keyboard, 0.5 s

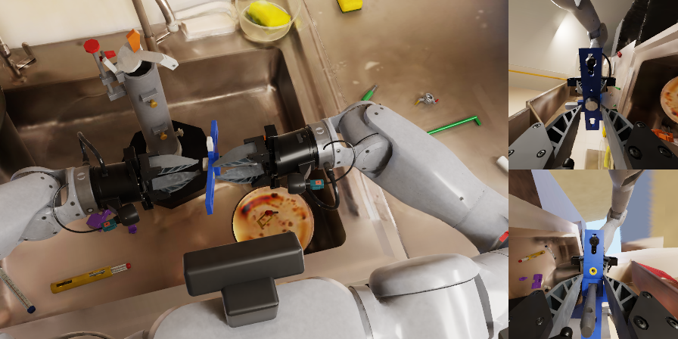R -54 762 371, -97 1 -24, -5 -98 17, 30. L -100 765 381, 97 -1 26, 6 98 -17, 29. Camera 1115, 0 90 44, 100 0 0

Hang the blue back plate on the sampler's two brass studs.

R> x30 L> a51 r22 s2
